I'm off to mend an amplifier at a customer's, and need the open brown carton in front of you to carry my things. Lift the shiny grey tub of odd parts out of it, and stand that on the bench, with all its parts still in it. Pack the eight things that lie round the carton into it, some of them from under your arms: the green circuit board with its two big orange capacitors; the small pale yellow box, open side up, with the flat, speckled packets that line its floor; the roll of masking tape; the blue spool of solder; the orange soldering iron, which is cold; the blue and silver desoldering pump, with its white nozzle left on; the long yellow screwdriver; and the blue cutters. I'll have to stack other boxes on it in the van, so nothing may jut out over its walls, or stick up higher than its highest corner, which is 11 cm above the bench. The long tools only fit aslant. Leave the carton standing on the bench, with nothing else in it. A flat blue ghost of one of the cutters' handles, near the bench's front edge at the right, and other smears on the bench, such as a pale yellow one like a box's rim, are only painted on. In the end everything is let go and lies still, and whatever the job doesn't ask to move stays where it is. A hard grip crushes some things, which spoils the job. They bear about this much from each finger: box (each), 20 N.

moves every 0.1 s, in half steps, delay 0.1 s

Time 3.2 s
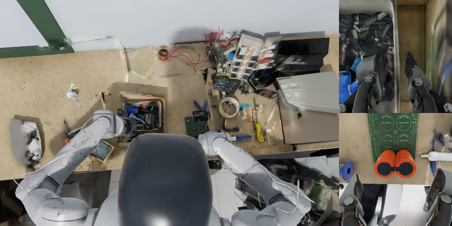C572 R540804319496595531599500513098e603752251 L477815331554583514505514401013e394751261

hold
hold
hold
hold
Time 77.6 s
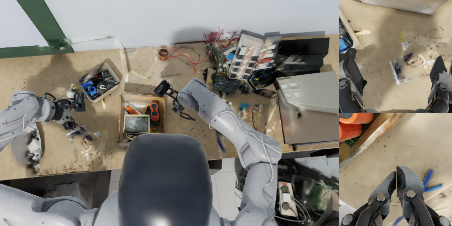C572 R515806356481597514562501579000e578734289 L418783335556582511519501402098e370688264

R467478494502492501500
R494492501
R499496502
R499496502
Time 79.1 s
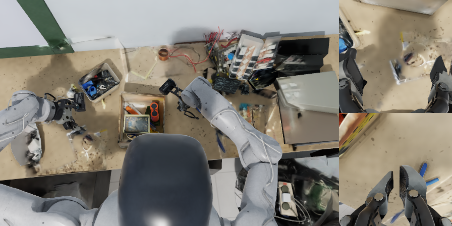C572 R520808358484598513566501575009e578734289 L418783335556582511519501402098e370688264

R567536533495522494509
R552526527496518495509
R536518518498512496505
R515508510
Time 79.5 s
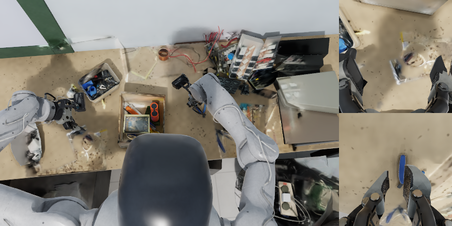C572 R532815363491599511576500566021e576734290 L418783335556582511519501402098e370688264

R505502506
hold
hold
hold
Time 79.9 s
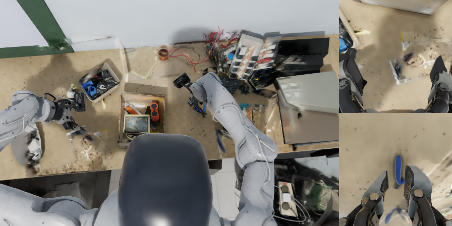C572 R533815364491599511576500565023e575734290 L418783335556582511519501402098e370688264

hold
R503514502500504500500
R504528501
R505544496499504502500
R505550494499504502500
R505544494
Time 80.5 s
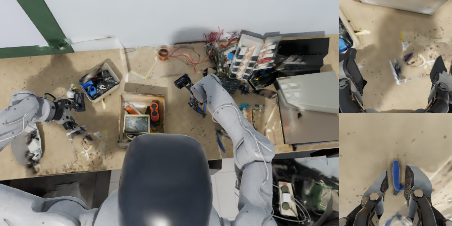C572 R534820365490599512578500562023e573735290 L418783335556582511519501402098e370688264

R501534496
R500524497
R498520496
R501512496
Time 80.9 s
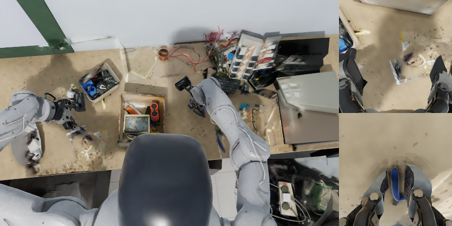C572 R534826365490599512579500562023e570737290 L418783335556582511519501402098e370688264

R501510496
R502510494
R502510494
R503510492
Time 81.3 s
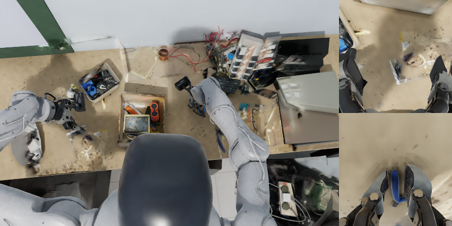C572 R534826365490599512579500562023e569737290 L418783335556582511519501402098e370688264

R503510492
R503510492
R503510492
R503510492
R503510492
R503510492
R503510492
R503510492
R502492494
R502476497
R507468500498512499500
R515470503498524499500
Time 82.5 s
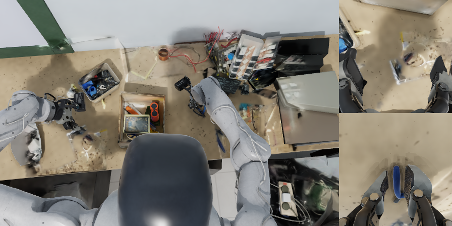C572 R534824365491599511580500561023e571737290 L418783335556582511519501402098e370688264

R523484499496538499500
R528496498494550498500
R531502495493554500500
R529504494493556500500
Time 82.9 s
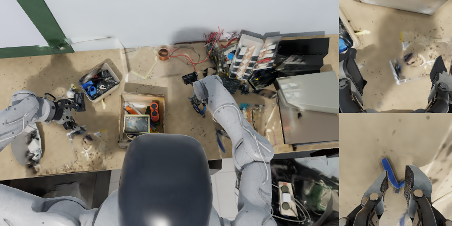C572 R539820365496599510594500535023e572736290 L418783335556582511519501402098e370688264

R529502494493554500500
R529502494493552500500
R521508495494542501500
R516512494496532499500
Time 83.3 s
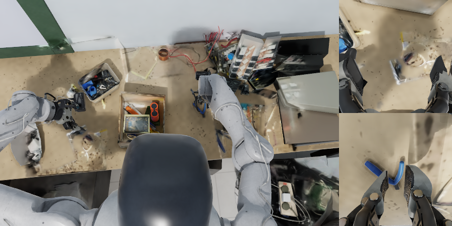C572 R545821365500600507600500497023e572737290 L418783335556582511519501402098e370688264

R506522495497518500500
R500530497
R496528495
R496522495
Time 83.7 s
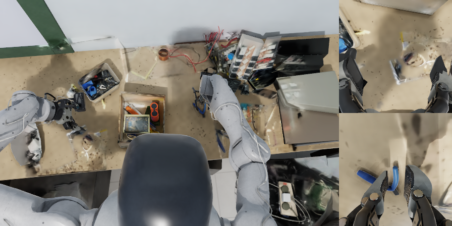C572 R547825365501600506599500486023e569738290 L418783335556582511519501402098e370688264

R497512498
R498506496
R498504496
R498504496
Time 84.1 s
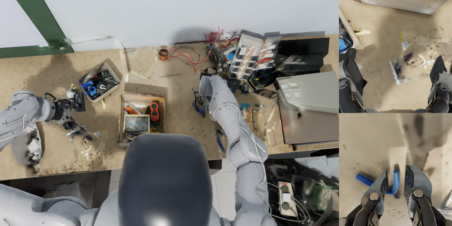C572 R546826365500600506599500486023e568738290 L418783335556582511519501402098e370688264

R500504497
R500504497
R500504497
R501504496
R501504496
R500504497
R500504497
R500504497
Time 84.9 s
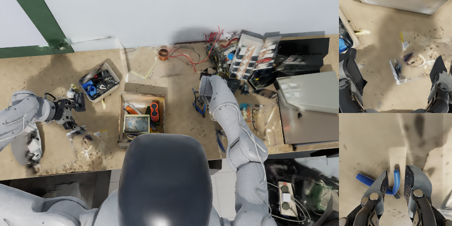C572 R546826365500600506599501486023e568738290 L418783335556582511519501402098e370688264

R501504496
R501504496
R500502497500500500493
R501502498498500499493
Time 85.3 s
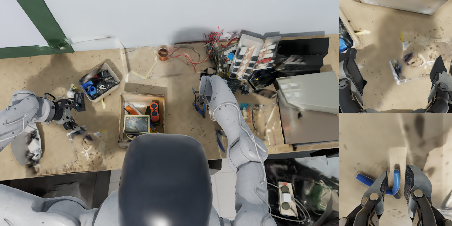C572 R546826365500600506599501486022e568738290 L418783335556582511519501402098e370688264

R502502497498500499480
R504502498498500499483
R506500499500500500491
R506500499501500498491
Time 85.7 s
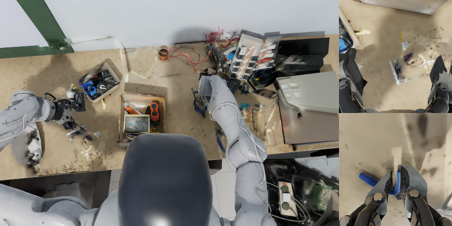C572 R546826365500600506599501487010e567738290 L418783335556582511519501402098e370688264

R506500499501500498491
hold
hold
hold
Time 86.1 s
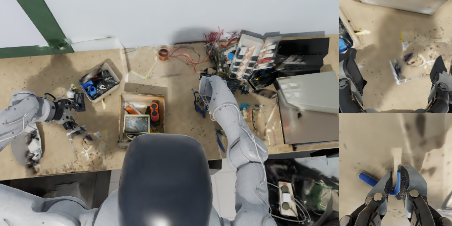C572 R546826364500600506599500487010e568738290 L418783335556582511519501402098e370688264

hold
R503496500
R502490501
R499484502
R495480504
R495472506
